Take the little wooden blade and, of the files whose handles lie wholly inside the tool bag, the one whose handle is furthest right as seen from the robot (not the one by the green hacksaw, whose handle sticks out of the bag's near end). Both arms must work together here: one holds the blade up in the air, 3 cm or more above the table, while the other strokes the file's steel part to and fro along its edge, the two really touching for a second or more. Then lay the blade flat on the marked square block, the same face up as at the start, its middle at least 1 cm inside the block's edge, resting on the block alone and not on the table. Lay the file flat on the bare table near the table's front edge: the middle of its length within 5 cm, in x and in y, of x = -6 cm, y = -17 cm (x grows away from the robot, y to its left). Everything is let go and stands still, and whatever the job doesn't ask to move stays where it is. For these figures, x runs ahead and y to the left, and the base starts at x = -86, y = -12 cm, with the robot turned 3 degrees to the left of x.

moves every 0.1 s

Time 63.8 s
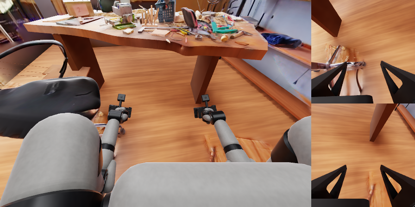C545 R581655388507565575598483505089e575603270 L442654386484566574598521502089e455602269

R499477499502500501500 L506478495500503499500
R500453499505500502500 L513454491500507497500
R500440500507500503500 L515440491500509497500
R504443498506501502500 L513444489499508497500
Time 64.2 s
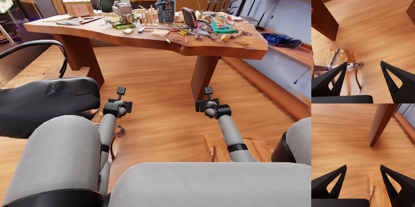C545 R578640389505561579599486505089e576603268 L447639384492566575598518495089e452602266

R502447495505501502500 L512446487499508497500
R501445496506501502500 L513447486499508497500
R503443497506502502500e497501500 L514446487499508498500
R503444497506501502500e496500504 L514444489500508497500
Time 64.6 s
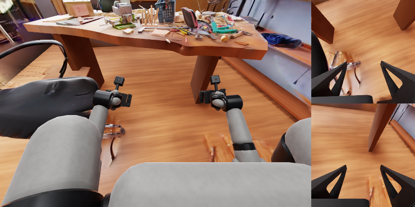C545 R578615387504555584599489503089e577603267 L453616377504568573598512484089e445599265

R500442498507501503500 L514439491501509497500
R499440499507500503500 L514439491500509498500
R499437500507500503500 L515440490500509498500
R499437500507500503500 L515439490501508497500
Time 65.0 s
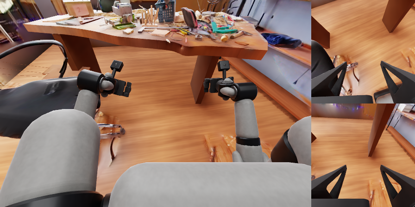C545 R578593386503548588600492501089e576602271 L459593373516568572596507472089e440593271

R498438500508500503500 L515438490501508497500
R498438500508500503500 L513438490501508498500
R497438499507500503500 L510437489500508499500e473451517
R497436499507500503500 L510433488500508499500e478447512
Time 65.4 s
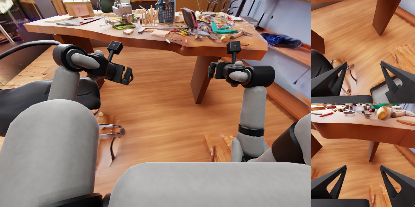C547 R576577379501541591600496500089e573603272 L465577362528566569592502461089e430586271

R498435498506500502500 L510433490502510499500
R500455499505500501500 L506458494499503500500
R500455499505500502500 L508459493499505499500
R501473498 L507472493498502500500
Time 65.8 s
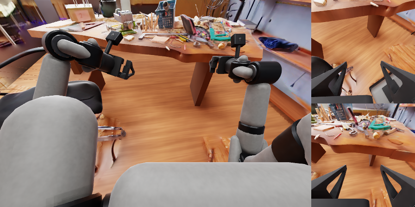C546 R576566383500535594600498500089e572598278 L468566364535565567589500454089e428576277

R498466499498500501500e502465505 L509469492496504503500
R496462499494500501500e501459515 L511463490495507504500
R496459501489501500500 L515464487492512507500
R495462502486501500500 L513467488491512510500e464398497
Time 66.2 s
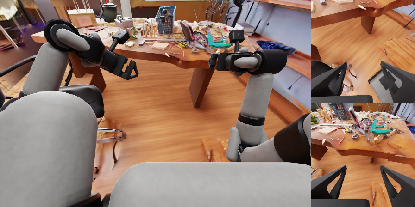C547 R575568380499544590600500501089e573597281 L475568357540571558582499443089e424571275

R495469506492497499500 L510472490492512512500e475405499
R502482503494499499500 L502480493495507508500
R506488500495503499500 L499485500500502504500
R503491497494504500500 L499495499e492464487
